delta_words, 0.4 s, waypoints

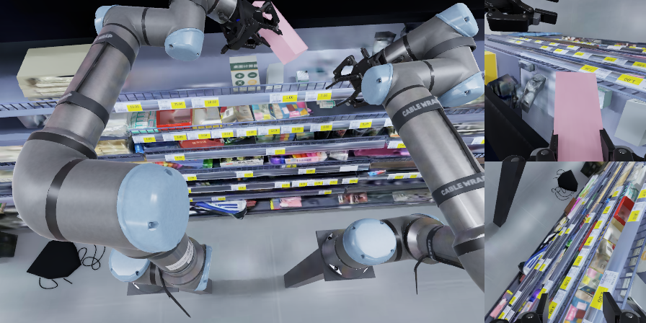R 258 614 532, -57 82 10, -54 -46 71, 55. L 81 520 659, 72 66 21, -65 75 -12, 40. Camera 764, -1 89 46, 100 1 0

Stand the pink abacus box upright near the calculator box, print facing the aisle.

R right 0 tipaway 0 open 1 L left 150 up 29 near 21 tipnear 30 ccw 19 tipright 6 close 40
